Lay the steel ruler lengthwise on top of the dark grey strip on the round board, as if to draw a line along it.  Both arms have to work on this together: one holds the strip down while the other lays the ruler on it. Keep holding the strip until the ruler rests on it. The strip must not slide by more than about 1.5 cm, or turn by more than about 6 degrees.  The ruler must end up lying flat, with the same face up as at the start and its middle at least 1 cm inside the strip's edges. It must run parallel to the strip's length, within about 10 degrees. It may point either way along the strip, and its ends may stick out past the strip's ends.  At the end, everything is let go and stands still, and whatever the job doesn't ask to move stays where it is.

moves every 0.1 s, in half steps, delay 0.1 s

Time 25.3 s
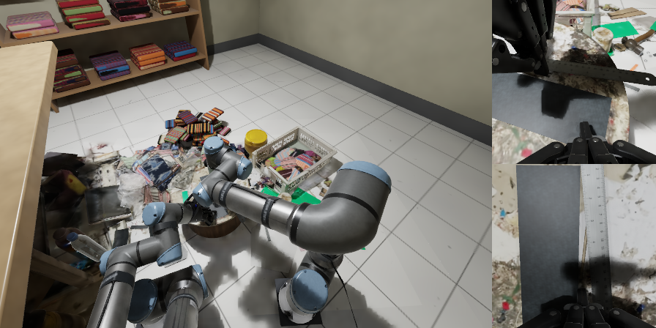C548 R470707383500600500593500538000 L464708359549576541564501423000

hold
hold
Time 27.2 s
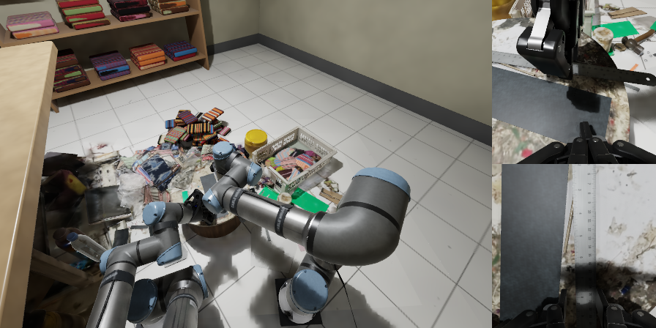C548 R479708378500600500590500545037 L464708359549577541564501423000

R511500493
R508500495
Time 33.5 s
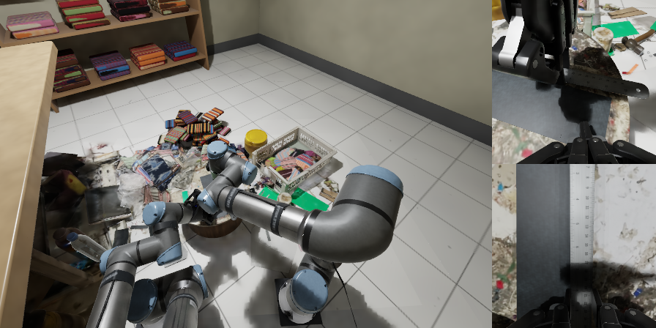C548 R473707378500600500591500541026 L464708360549577541564501423000

R458502511500510500490
R456502510500508500490
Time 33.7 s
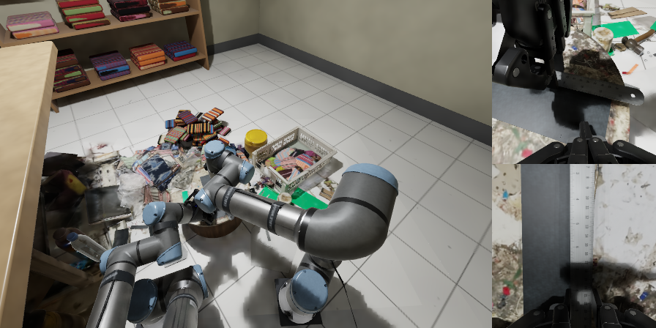C548 R471707379500600500592500539026 L464708360549577541564501423000

R459504509
R461506509
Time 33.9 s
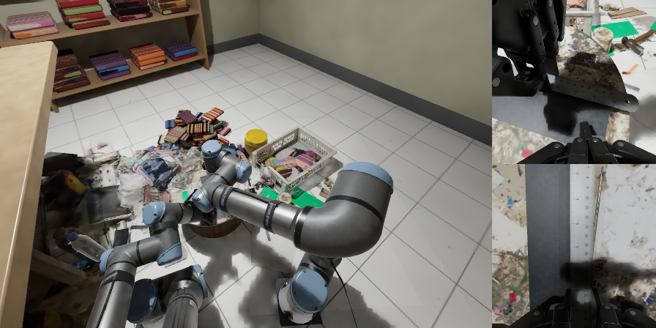C548 R468707379500600500593500537026 L464708360549577541564501423000

R471510508
R480512506
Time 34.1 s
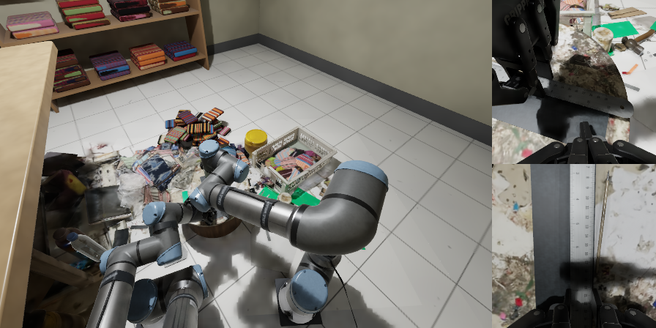C548 R466707380500600500593500537026 L464708359549577541564501423000

R486512503
R492510502
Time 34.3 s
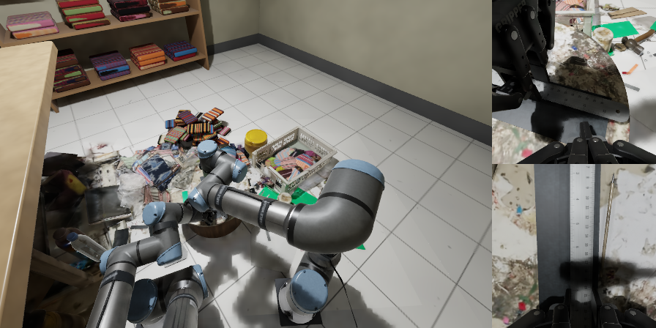C548 R465708380501600500593500536026 L464708359549577541564501423000

R494508501
R497506501
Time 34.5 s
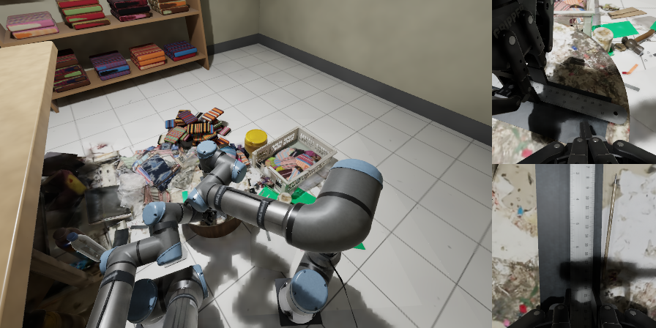C548 R464709380500600500593500536026 L464708359549577541564501423000

R497504501500500500514
R500504500500500500511
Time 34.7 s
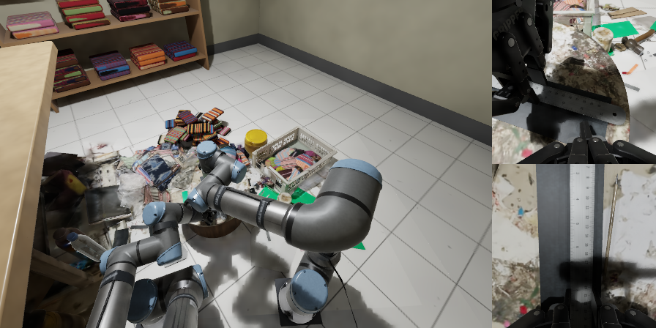C548 R464709380500600500593500536026 L464708359549577541564501423000

R500502500500500500511
R500500500500500500511
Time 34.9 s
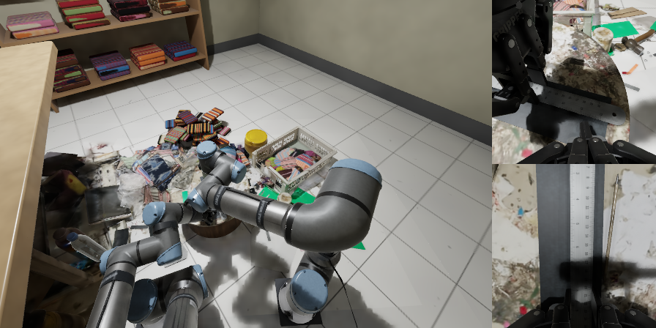C548 R464709380500600500593500536027 L464708359549577541564501423000

R500494500500500500510
R500488500
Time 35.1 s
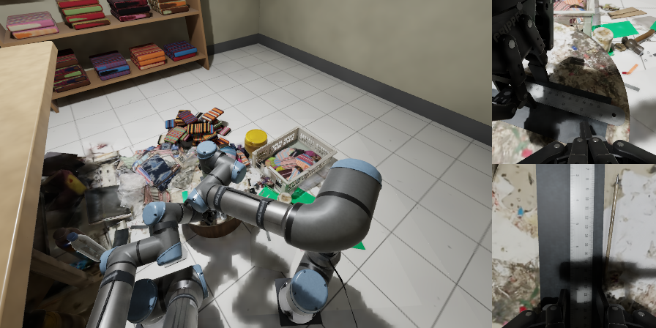C548 R464709380500600500593500536037 L464708359549577541564501423000

R500480500500500500520
R500472500500500500520
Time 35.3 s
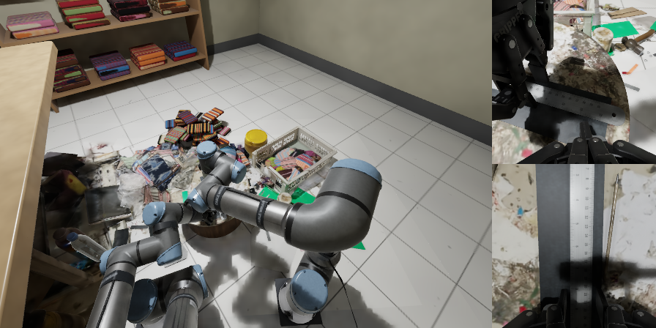C548 R464709380500600500593500536037 L464708359549577541564501423000

R500468500500500500520
R500462500500500500520 L501492498
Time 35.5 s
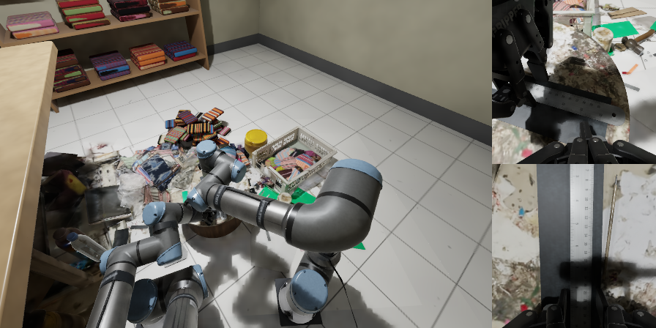C548 R464708380501600500593500536042 L464708359549577541564501423000

R500458500502500501509 L501480498
R500454500 L498470496500500500540
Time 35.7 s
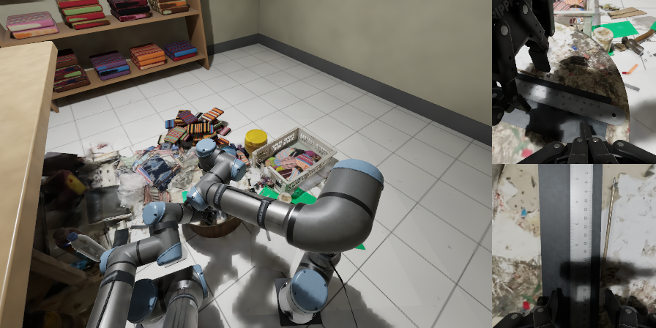C548 R464706380501600500593500536057 L464708359549577541564501423000

R499450502 L497460498503500499540
R499450502 L495454497503500499540
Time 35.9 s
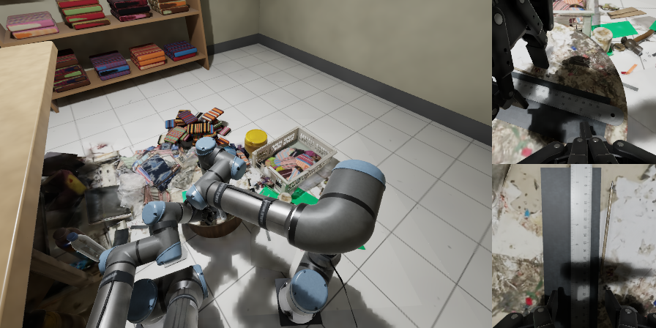C548 R464704380500600500593500536057 L464707359549577541564500423000

R499448502 L495452497503500499540
R500460500 L495462497503500499532
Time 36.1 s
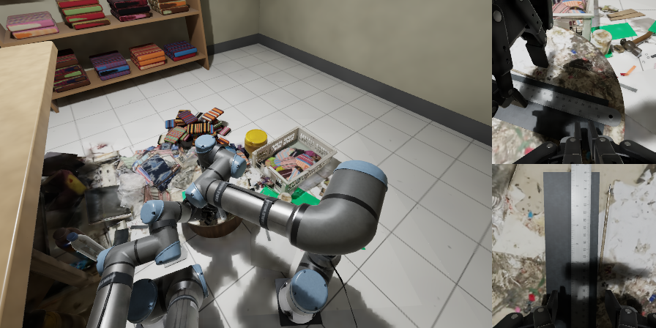C548 R464701380500600500593500536057 L464704359549577541564500423019

R500470500 L497472498502500501517
R502482501 L498482499
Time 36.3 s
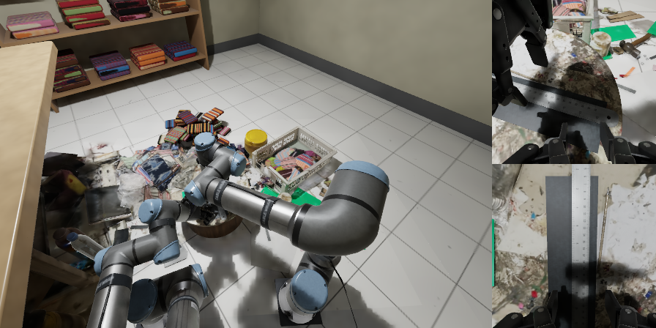C548 R464698380500600500593500536057 L464702358549577541564501423040

R502488501 L499490502
R502492501 L499494502
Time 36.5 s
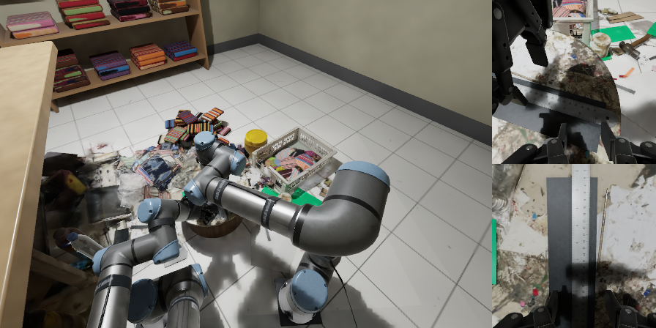C548 R464697380500600500593500536057 L464701358549577541564501423043

R502494501 L499496502
R502494501
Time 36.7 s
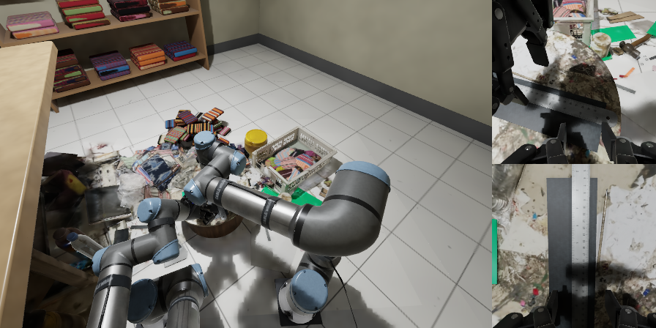C548 R464697380500600500593500536057 L463701358549577541564501423044

hold
hold
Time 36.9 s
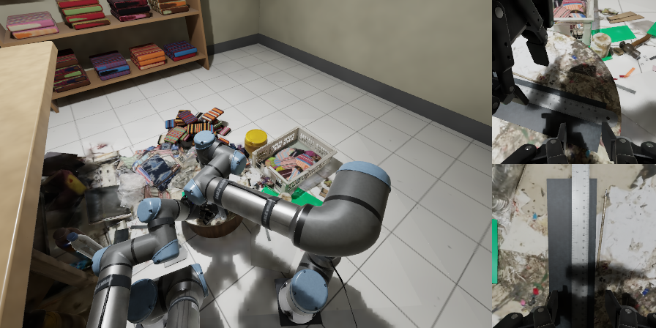C548 R464697380500600500593500536057 L463700358549577541564501423044

hold
hold
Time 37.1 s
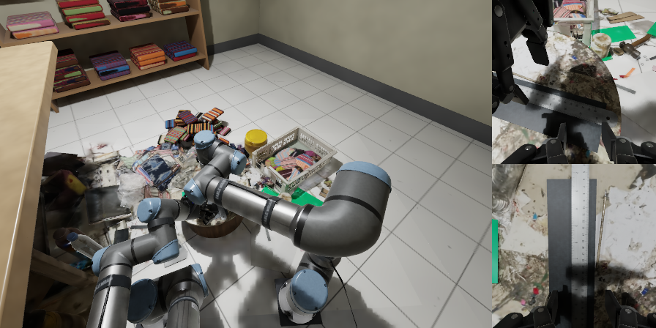C548 R464696380500600500593500536057 L463700358549577542564501423044

hold
hold
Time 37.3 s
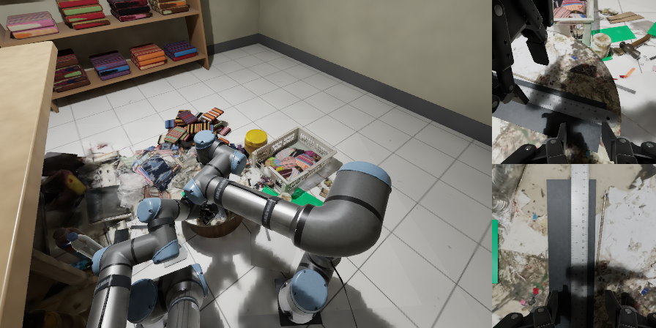C548 R464696380500600500593500536057 L463700358549577542564501423044

hold
hold
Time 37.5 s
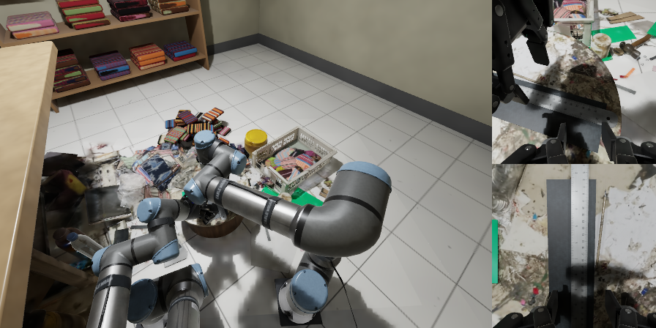C548 R464696380500600500593500536057 L463700359549577542564501423044

hold
hold
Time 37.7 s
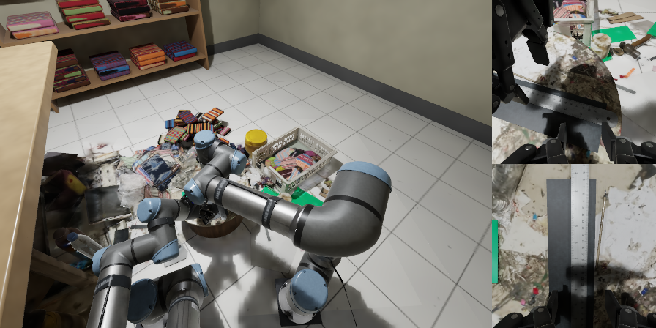C548 R464696380500600500593500536057 L463700359549577542564501423044

hold
hold
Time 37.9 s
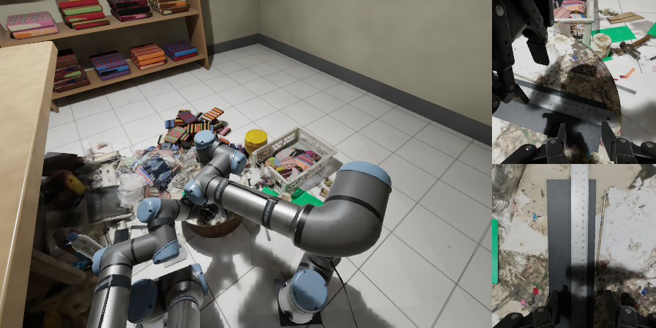C548 R464696380500600500593500536057 L463700359549577542564501423044

hold
hold
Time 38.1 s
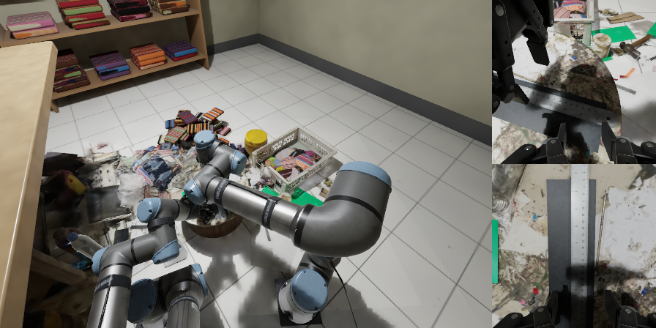C548 R464696380500600500593500536057 L463700359549577542564501423044

hold
hold
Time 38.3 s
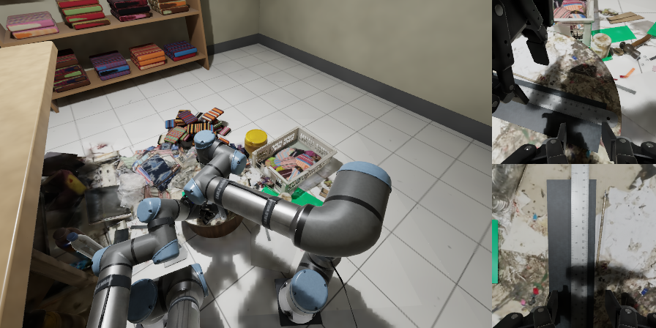C548 R464696380500600500593500536057 L463700359549577542564501423044

done
